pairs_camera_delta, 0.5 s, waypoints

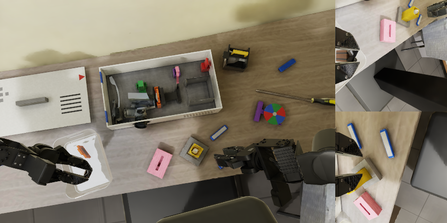R 162 137 886, -46 7 89, -80 39 -45, 33. L -229 171 805, 61 37 70, -39 91 -15, 23. Camera 990, 0 -17 -99

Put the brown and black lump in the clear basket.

R: position x=+13 y=-10 z=+9 rotation rx=-10.3 ry=+2.4 rz=+7.7 grip=-1 | L: position x=-24 y=+13 z=+41 rotation rx=+0.1 ry=-0.3 rz=-0.6 grip=-23
